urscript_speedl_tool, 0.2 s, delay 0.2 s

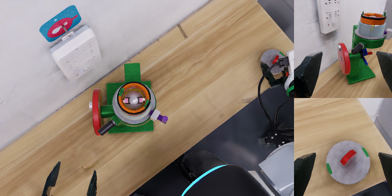R 353 996 316, -23 59 78, 96 1 27, 79. L -146 806 15, 26 5 97, 97 0 -26, 70. Camera 1050, 0 98 21, 100 0 0

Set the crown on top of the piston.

speedl(in_tool([0.001, -0.002, 0.001, 0.00, 0.00, 0.00]), a=5) # right
rq_move(0) # right
speedl(in_tool([0.000, 0.000, 0.000, 0.00, 0.00, 0.00]), a=5) # left
rq_move(31) # left
